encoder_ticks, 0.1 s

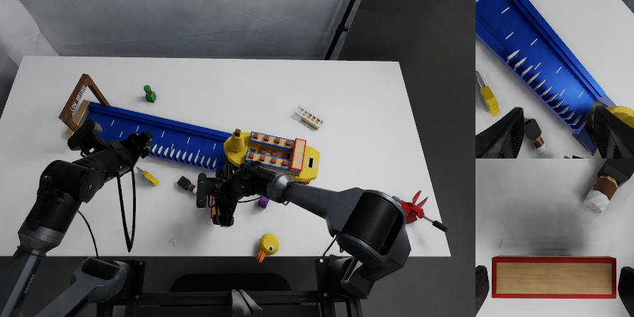R joints 70 107 -62 19 36 -49, 193 38 60, 1 35 -94, 100 -3 0, 99. L joints -21 60 -54 0 50 -52, 271 218 236, 60 -17 -78, 41 -77 49, 53. Camera -6 2 851, 38 -2 -92, -1 -100 2
2848,3270,1341,2264,2458,1491,99,1814,2736,1430,2052,2619,1452,53

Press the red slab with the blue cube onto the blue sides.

2851,3288,1346,2270,2437,1486,100,1813,2728,1427,2053,2616,1450,53
